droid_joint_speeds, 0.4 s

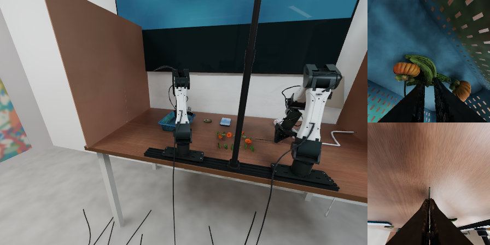R joints -9 109 63 -50 -18 74, 302 -245 21, -4 31 -95, -99 -12 0, 1. L joints 19 130 97 -59 0 67, 398 384 26, -2 -1 -100, -75 -66 2, 18. Camera -597 77 459, 89 25 -38, 27 -96 0

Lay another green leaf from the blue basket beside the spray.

[0.00, 0.00, 0.00, 0.00, 0.00, 0.00, 1.00, 0.00, -0.05, 0.17, -0.20, 0.00, -0.03, 0.90]
